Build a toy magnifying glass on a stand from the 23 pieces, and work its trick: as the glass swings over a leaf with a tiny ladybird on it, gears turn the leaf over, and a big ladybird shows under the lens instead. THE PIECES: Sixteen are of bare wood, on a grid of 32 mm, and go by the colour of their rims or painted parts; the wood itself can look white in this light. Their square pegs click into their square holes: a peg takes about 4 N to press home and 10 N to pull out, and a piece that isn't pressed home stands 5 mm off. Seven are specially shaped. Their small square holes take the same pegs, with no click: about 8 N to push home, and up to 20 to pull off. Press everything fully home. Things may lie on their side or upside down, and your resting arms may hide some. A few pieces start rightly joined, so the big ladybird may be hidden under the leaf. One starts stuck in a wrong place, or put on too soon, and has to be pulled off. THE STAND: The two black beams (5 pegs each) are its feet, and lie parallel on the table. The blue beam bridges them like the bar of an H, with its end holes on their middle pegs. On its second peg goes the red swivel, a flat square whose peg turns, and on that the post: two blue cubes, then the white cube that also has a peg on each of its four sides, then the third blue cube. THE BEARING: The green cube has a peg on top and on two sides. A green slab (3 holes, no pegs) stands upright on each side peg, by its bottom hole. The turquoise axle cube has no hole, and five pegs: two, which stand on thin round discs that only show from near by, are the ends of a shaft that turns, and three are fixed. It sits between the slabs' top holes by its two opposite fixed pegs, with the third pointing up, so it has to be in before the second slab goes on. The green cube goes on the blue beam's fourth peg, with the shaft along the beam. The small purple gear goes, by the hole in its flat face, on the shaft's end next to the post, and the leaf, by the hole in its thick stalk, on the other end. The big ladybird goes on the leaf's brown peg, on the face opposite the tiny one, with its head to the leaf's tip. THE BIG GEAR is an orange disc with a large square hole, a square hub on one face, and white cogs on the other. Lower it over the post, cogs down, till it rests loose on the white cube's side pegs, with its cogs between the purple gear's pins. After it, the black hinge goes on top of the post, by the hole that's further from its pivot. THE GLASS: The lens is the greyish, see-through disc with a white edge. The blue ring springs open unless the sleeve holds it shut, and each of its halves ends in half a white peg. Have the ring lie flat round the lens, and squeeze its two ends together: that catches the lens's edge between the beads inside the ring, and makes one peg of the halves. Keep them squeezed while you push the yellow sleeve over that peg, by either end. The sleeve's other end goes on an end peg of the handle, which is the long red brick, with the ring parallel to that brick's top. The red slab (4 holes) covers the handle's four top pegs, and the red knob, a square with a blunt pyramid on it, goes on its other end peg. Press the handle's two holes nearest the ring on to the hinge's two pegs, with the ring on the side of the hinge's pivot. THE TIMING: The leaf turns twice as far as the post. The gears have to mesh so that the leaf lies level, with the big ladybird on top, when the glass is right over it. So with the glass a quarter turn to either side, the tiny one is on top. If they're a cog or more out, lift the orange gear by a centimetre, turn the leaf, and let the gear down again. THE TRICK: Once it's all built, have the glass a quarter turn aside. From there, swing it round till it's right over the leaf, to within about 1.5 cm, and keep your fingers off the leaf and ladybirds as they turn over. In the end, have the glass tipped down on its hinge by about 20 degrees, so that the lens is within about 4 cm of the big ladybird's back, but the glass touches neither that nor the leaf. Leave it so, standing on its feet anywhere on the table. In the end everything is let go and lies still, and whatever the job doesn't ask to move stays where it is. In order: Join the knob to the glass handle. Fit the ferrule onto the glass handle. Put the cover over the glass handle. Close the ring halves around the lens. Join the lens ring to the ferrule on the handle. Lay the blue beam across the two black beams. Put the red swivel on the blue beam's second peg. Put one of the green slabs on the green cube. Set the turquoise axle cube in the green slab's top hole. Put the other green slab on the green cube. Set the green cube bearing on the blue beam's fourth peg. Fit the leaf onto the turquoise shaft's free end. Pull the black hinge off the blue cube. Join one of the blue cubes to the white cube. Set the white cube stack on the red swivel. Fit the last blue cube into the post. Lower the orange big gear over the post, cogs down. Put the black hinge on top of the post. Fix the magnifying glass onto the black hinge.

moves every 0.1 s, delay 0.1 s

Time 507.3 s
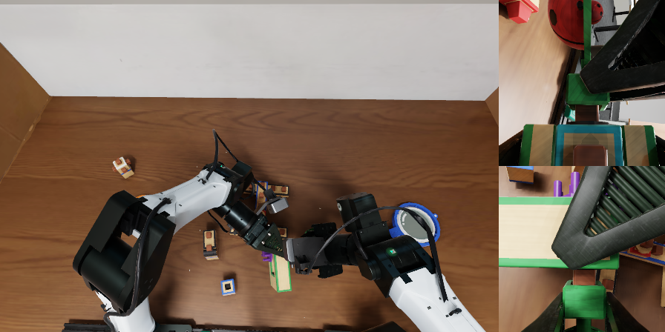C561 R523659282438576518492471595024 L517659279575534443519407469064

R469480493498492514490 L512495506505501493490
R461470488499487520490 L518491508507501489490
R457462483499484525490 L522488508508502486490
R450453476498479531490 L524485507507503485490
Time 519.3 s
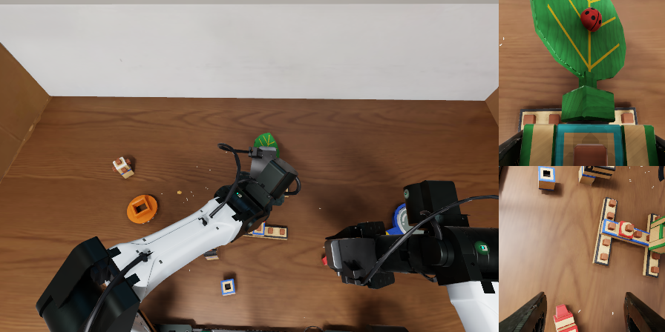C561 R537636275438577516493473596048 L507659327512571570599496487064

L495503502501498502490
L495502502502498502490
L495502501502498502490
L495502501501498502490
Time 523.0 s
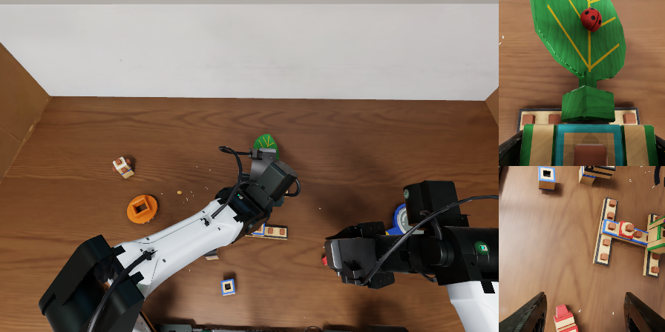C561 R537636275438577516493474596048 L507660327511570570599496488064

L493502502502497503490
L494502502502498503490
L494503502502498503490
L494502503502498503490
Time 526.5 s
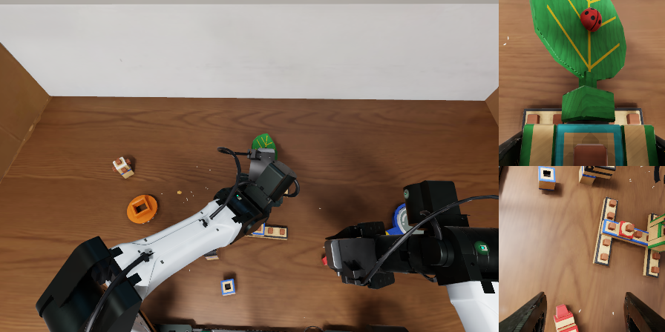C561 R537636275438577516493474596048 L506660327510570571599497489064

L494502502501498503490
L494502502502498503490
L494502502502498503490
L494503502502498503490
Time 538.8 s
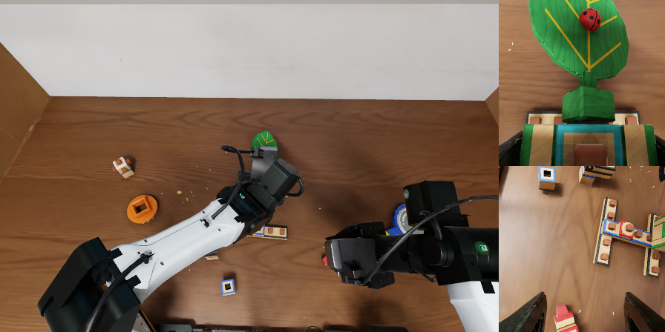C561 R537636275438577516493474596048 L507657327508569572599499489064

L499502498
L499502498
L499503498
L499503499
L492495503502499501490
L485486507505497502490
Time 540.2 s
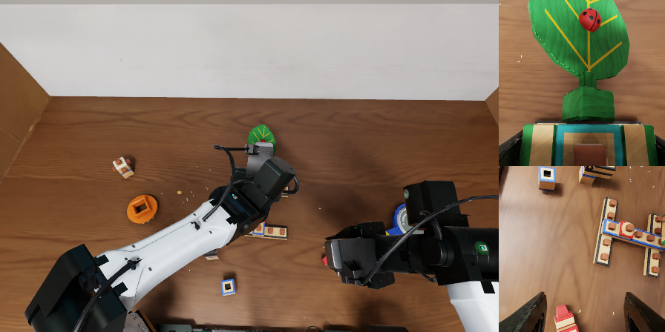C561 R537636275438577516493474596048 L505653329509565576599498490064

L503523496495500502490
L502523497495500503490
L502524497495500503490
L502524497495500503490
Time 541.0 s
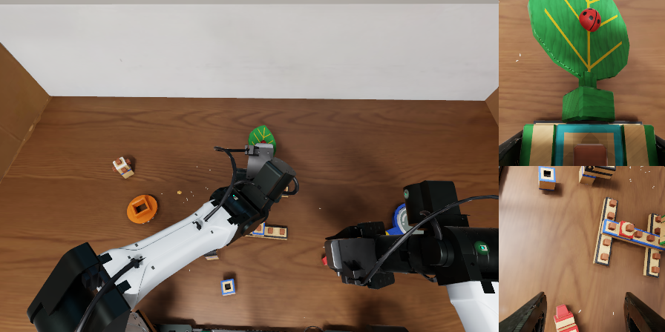C561 R537636275438577516493474596048 L505654329509565576599498490064

L502520496495500503490
L502520497496500503490
L502520497496500502490
L502520496495500503490
L502520496495500503490
L502520497495500503490
L502520497495500503490
L502520497496500502490
L502519497496500502490
L502519496496500502490
L502520496495500503490
L502519496495500503490
L502519497496500502490
L502519497496500502490
L502519496496500502490
L502520496495500503490
L502519496496500502490
L502519497496500502490
L502519496495500502490
L502519496496500503490
L502519497496500502490
L502519497496500502490
L501519497496500502490
L501519497496500502490
L502519497496500502490
L502519497496500502490
L501519497496500502490
L502519497496500502490
L502519497496500502490
L502519497496500502490
L502519497496500502490
L502519497496500502490
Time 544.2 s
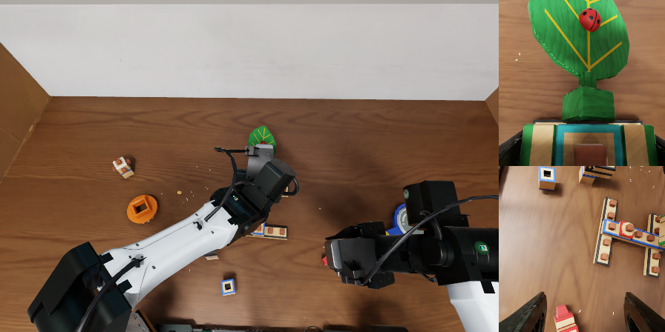C561 R537636275438577516493474596048 L505655329509565575599498490064

L501516497496500502490
L501510497497500501490
L501504498
L500503499
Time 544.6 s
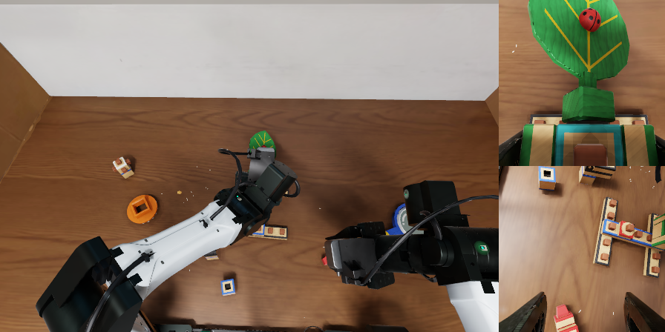C561 R537636275438577516493474596048 L505658328508567574599500490064

L500503499
L500503499
L500503499
L500503499
L500502499
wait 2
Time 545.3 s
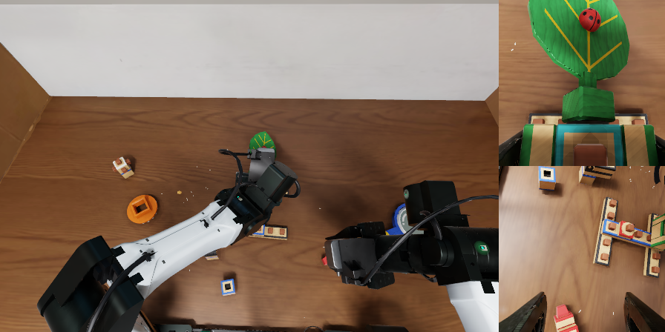C561 R537636275438577516493474596048 L505659328508568573600499490064

hold
hold
hold
hold
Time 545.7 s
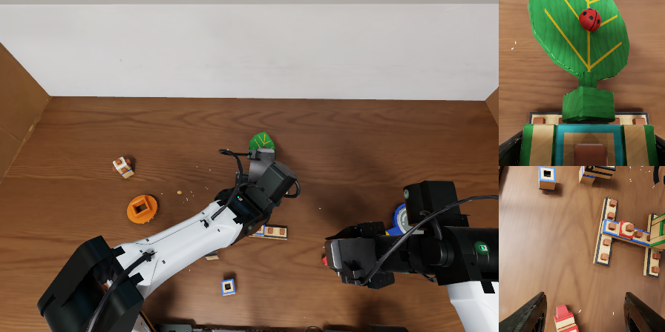C561 R537636275438577516493474596048 L505659328507568573600500490064

hold
L501491505502499500490
L502482509504498499490
L503480510505498499490
L505477512507497498490
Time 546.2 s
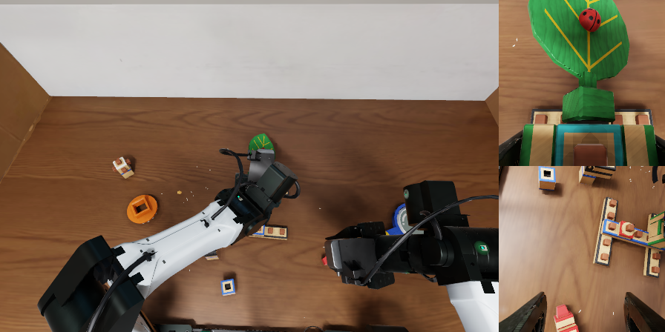C561 R537636275438577516493474596048 L505659328507569572600501490064

L503480510506497498490
L502483509505498499490
L501491505503498499490
L502495503502499500490
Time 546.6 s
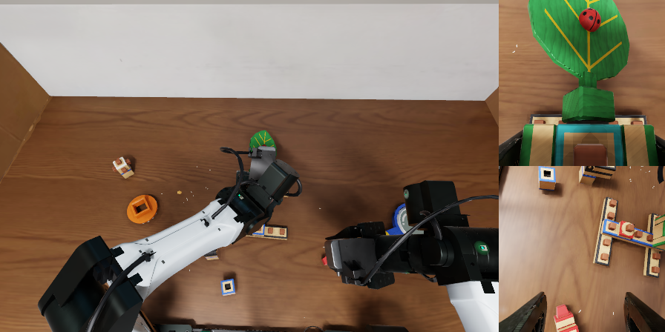C561 R537636275438577516493474596048 L506658328507568573600500491064

L502499501
L501502500501500500490
L500503499
L499504499500499501490
L500506498
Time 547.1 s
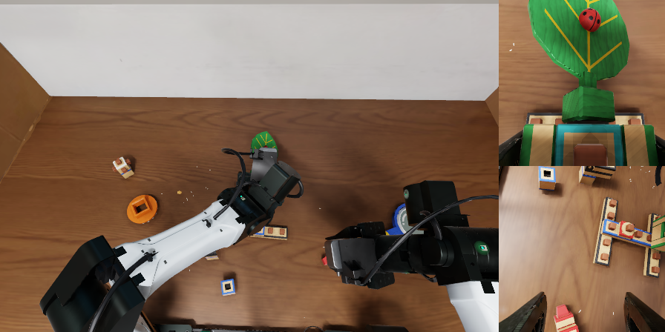C561 R537636275438577516493474596048 L506658328507568573600500490064

L500506498500500500490
L499504499
L498503500
L499503500
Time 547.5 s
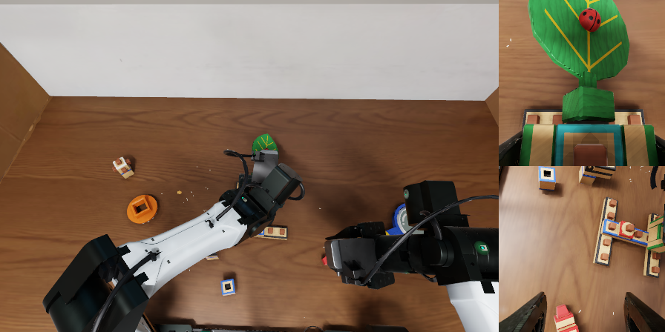C561 R537636275438577516493474596048 L507660327507568573599500490064

L498503500
L498504500
L498504500
L499503501
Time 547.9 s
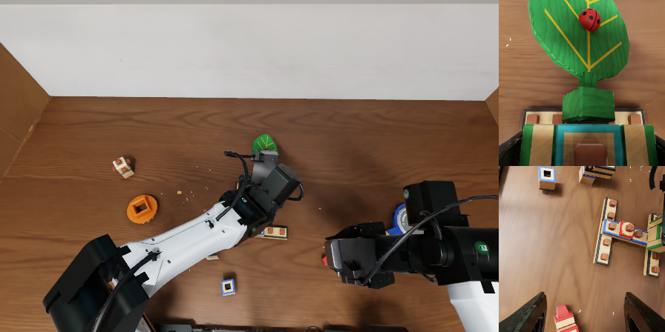C561 R537636275438577516493474596048 L507660327507568573599500490064

L499503500
L498503500
L499503500
L499503500
L499502501
L499502501
L499502501
L499502501
L499502500
L498502500
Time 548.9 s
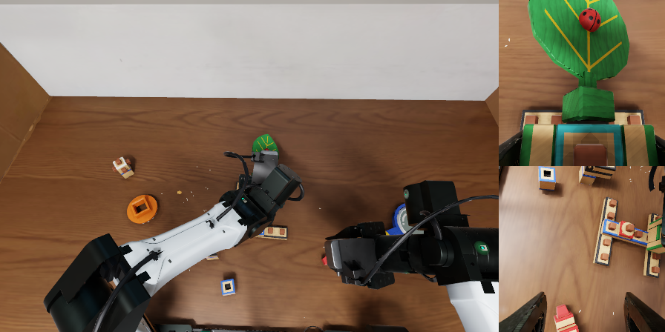C561 R537636275438577516493474596048 L507661327508568573599500490064

L498502500
L498502500
L496484505503498499490
L493467510506498498490
L493463511507497498490
L495459510508498497490
L497459512509498496490
L497461512508498496490
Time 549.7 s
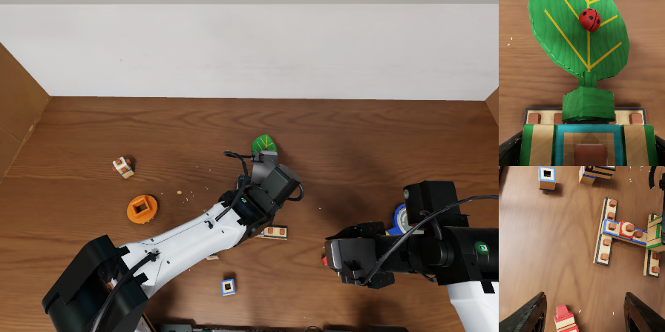C561 R537636275438577516493474596048 L507660327507568573599500490064

L497473509506498498490
L498482506504499499490
L498488504503499500490
L498493502502499500490
L498496501501500501490
L498499501
L497501501
L498503500500500501490
L499504499
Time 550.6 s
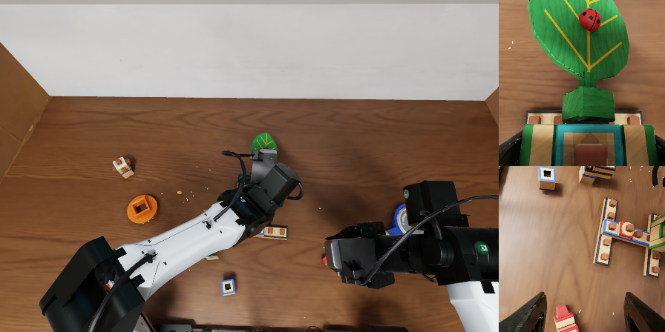C561 R537636275438577516493474596048 L507659327508568573600499490064

L499504500
L499504500
L499503500
L499502500
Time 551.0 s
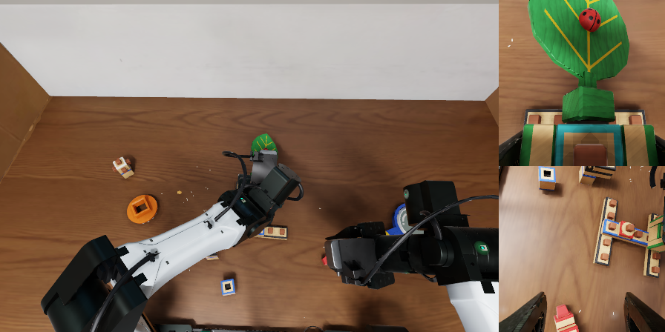C561 R537636275438577516493474596048 L506660327507568573600500490064

hold
L499502500
L499503500
L499504500
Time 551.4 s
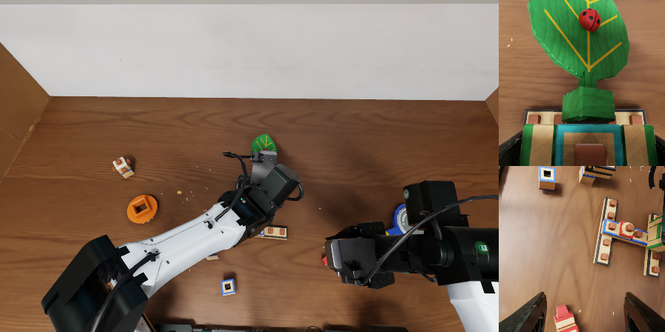C561 R537636275438577516493474596048 L506660327507568573600500490064

L499503500
L499502500
L499502500
L499502500
L499502500
L498502500
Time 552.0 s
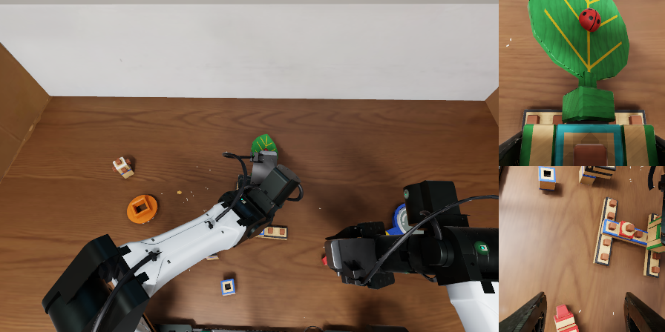C561 R537636275438577516493474596048 L507661327508568573600500490064

L498502499
L498502499
L498502499
L498502499
L498502499
L498502499
L498502499
L499490503501500500490
L500478506502499499490
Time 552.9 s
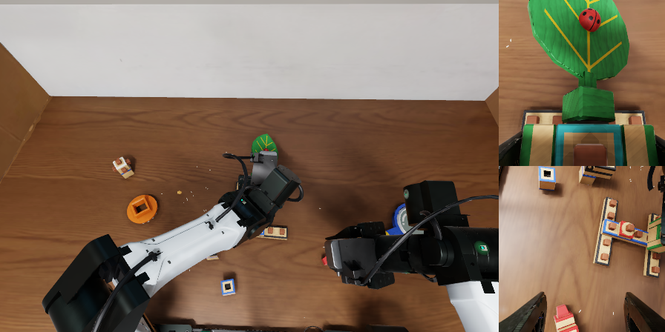C561 R537636275438577516493474596048 L507661327508567574600500490064

L496465509504498498490
L494453511507498497490
L497454512509498495490
L499454513509498494490
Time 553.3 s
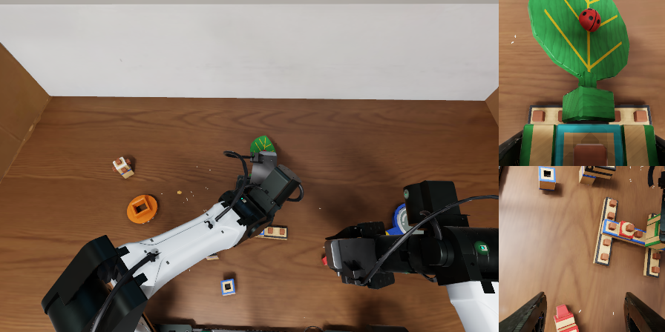C561 R537636275438577516493474596048 L505660326506569572600502490064

L501468509507499496490
L502479506504500497490
L503486504503500497490
L503490503502500498490
L503494502501500498490
L502496502
L502498502
L503501501500501498490
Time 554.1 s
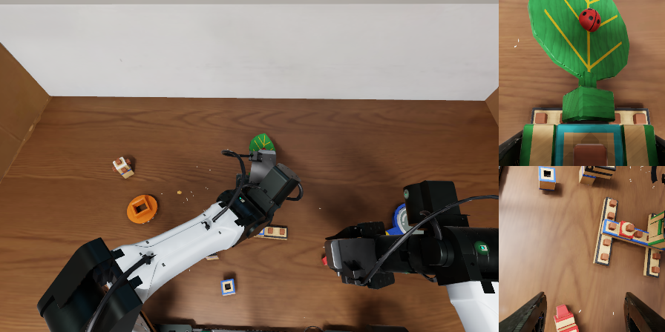C561 R537636275438577516493474596048 L505659326506568573600502491064

L503501501
L504501501
L504500502
L504499502
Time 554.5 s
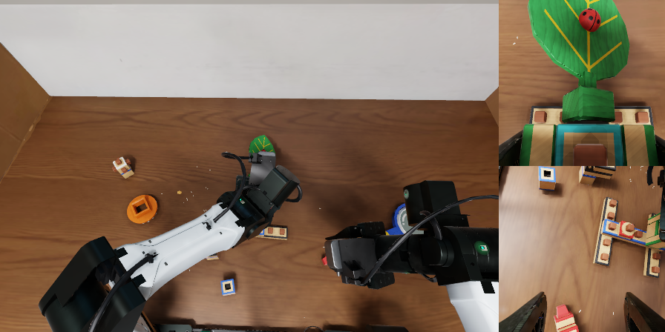C561 R537636275438577516493474596048 L505660326506568573600502491064

L503499501
L503499501
L503500501
L503500501
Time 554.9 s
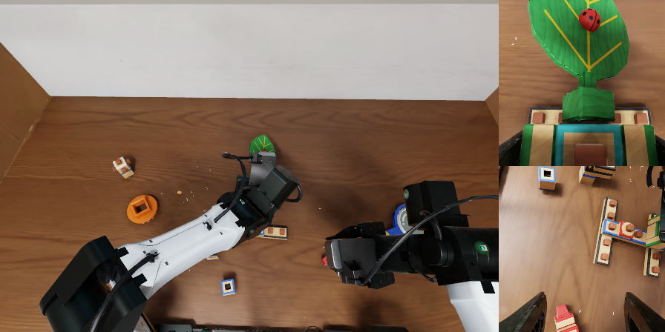C561 R537636275438577516493474596048 L505661327506568573600501491064

L503501501
L502502500
L502502500
L502502500
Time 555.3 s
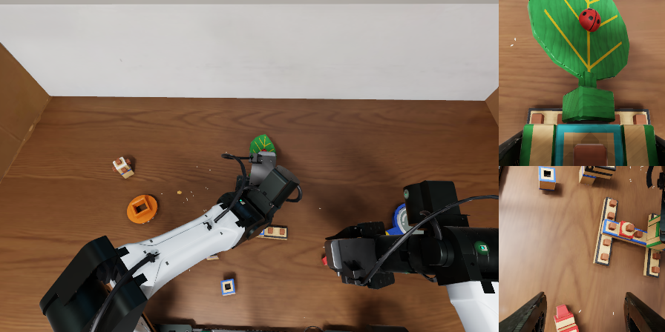C561 R537636275438577516493474596048 L506661327506567574600501491064

L502502500
L502502500
L502502500
L502502500
L502502500
L502502500
L502502500
L502502500
L501502499
L501502500
L501502499
L501502499
L501502499
L503488503501500499490
L505475507502500498490
L502464510505499497490
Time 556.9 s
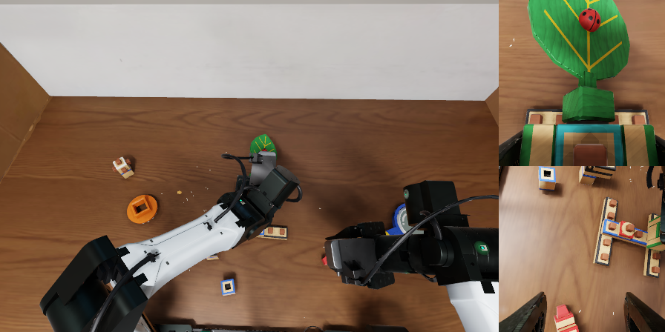C561 R537636275438577516493474596048 L506661327507568573600501490064

L500453513508498496490
L500454513509498496490
L500457512509498496490
L500470508507498497490
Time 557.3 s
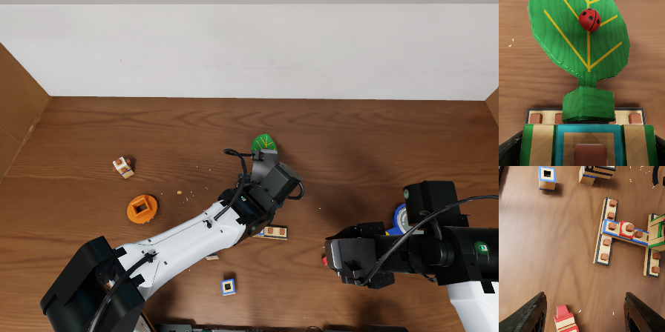C561 R537636275438577516493474596048 L506659327507569572599501490064

L500479505505499498490
L501485503504499499490
L501490501503499499490
L500494501502499500490
L499496501
L500497500
L501497500502499499490
L502497500503499498490
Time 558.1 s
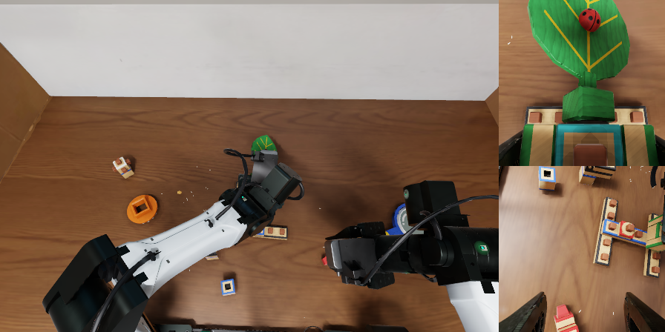C561 R537636275438577516493474596048 L506660327507570571599501489064

L501496501503499498490
L500497500
L500497500
L500497500
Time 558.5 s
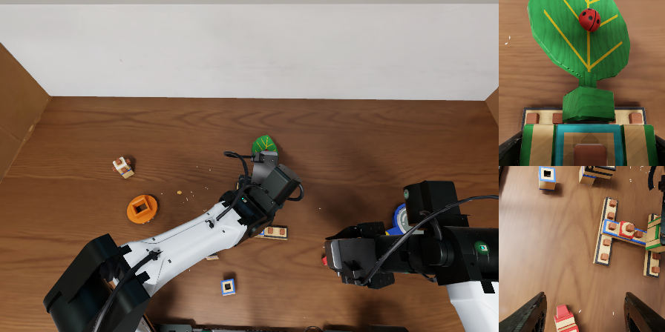C561 R537636275438577516493474596048 L507661327507569572599500490064

L500496500
L500494500
L500494500
L500495500
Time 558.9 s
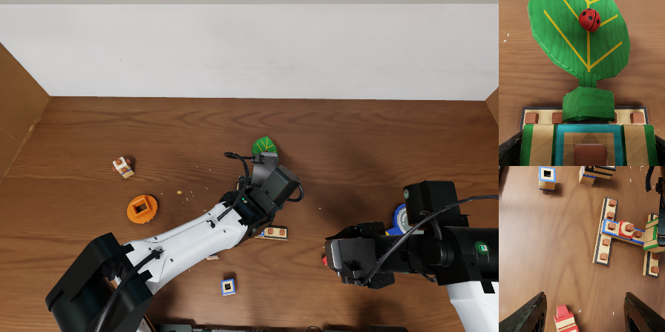C561 R537636275438577516493474596048 L507662327507569572599500489064

L500496500
L500496500
L500495500
L500495500
L500495500
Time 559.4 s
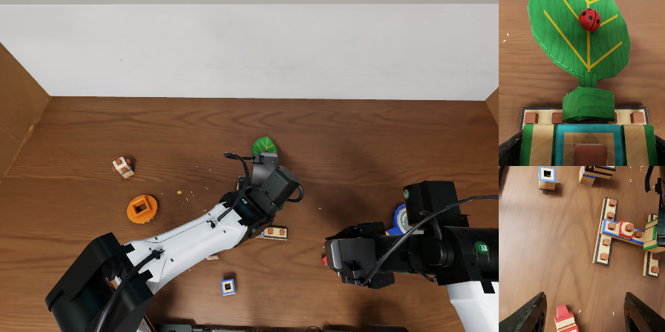C561 R537636275438577516493474596048 L507662327507569572599500489064

L500495500
L500495500
L500495500
L500495500
L500495501
L500496501
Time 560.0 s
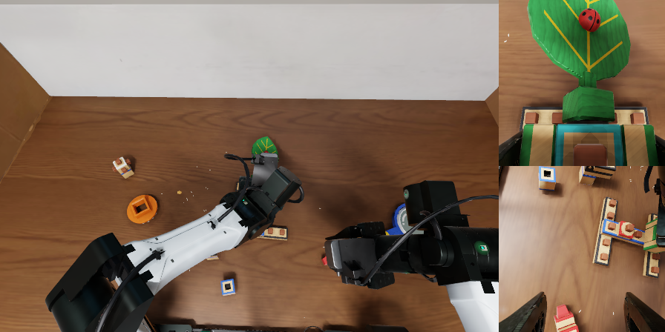C561 R537636275438577516493474596048 L507662327507569572599500490064

L500496501
L500496501
L500496501
L495514494495501503490
L489532487490502506490
L485544480485503508490
L480555472481504511490
L478560468478504513490
